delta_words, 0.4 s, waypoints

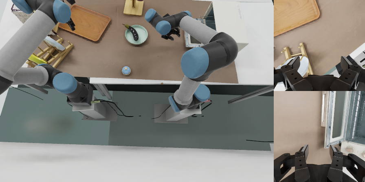R 299 910 706, 73 69 -2, 69 -73 0, 46. L -394 705 626, -2 100 -1, 71 1 -71, 85. Camera 1004, 1 96 29, 100 -1 0

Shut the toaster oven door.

R right 55 down 10 near 5 cw 1 tipright 1 open 1
